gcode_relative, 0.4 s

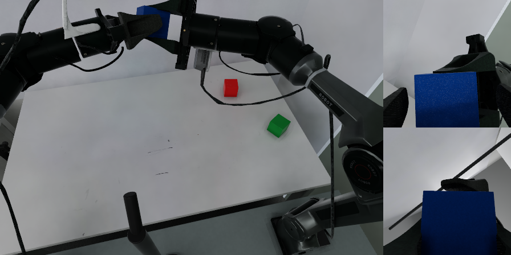R 323 -20 449, 40 92 3, -56 27 -79, 47. L 320 -11 451, 32 -95 -4, -83 -30 47, 89. Camera -107 -14 700, 58 -11 -81, -19 -98 -1

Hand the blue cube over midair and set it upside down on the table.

T1 G91 G1 X-0.6 Y-36.4 Z-29.9 A-14.6 B-4.7 C2.8 S1.9
T2 G91 G1 X-7.9 Y21.4 Z0.8 A-0.1 B0.3 C-0.1 S93.8
